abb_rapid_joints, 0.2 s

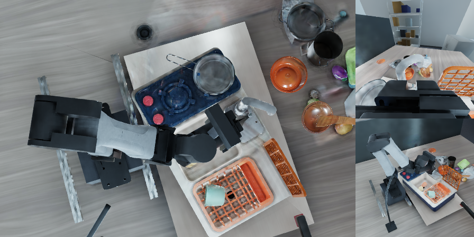R joints -25 73 15 38 -36 -12, 322 -46 168, 94 22 -27, 23 -97 -1, 0. Camera 126 -181 1525, 4 13 -99, 95 -30 0
MoveAbsJ [-24.9,72.9,14.9,38.0,-36.4,-11.7], vmax, fine, tool0;
g_MoveTo 0.0;

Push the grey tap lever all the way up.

MoveAbsJ [-24.4,73.6,15.6,38.1,-36.0,-11.5], vmax, fine, tool0;
